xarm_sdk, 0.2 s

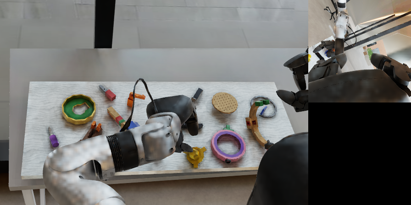R 303 -135 293, -5 100 0, 39 2 92, 46, tips -23 71 125, -21 124 117, -53 60 56. L 294 -3 106, -18 -45 -87, 93 -37 0, 33, tips 3 62 128, 3 102 132, 42 40 58. Camera -135 202 780, 61 -16 -78, -8 -99 14
right.set_servo_cartesian([303.1, -135.1, 293.4, 89.7, -22.9, -176.8])
right.set_gripper_position(408)
right.move_thumb(-22.6, 70.8, 125.4)
right.move_index(-21.1, 124.1, 117.3)
right.move_middle(-53.3, 59.9, 56.4)
left.set_servo_cartesian([294.3, -2.6, 106.1, 180.0, 29.1, 68.6])
left.set_gripper_position(300)
left.move_thumb(3.0, 61.6, 127.9)
left.move_index(2.7, 102.0, 131.6)
left.move_middle(42.3, 40.4, 58.4)

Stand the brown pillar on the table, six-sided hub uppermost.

right.set_servo_cartesian([303.1, -134.8, 293.1, 89.7, -23.0, -176.8])
right.set_gripper_position(460)
right.move_thumb(-22.5, 71.4, 125.3)
right.move_index(-21.0, 123.7, 117.2)
left.set_servo_cartesian([294.9, 2.4, 111.3, 177.3, 28.1, 67.1])
left.set_gripper_position(447)
left.move_thumb(3.2, 60.5, 128.1)
left.move_index(3.0, 103.2, 131.9)
